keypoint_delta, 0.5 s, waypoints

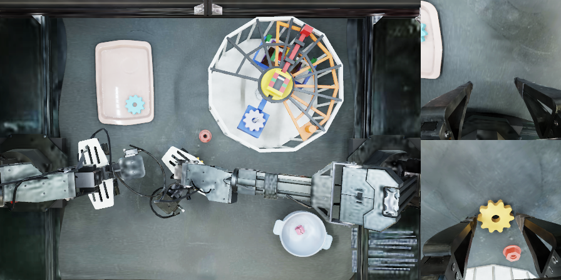R -36 878 -99, -3 100 -7, -78 2 63, 52. L -237 803 -91, 10 99 2, 23 0 -97, 60. Camera 897, 1 100 -3, 100 -1 0

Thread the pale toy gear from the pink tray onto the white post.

R518391517488502508508500492 L500500499502501497500500505
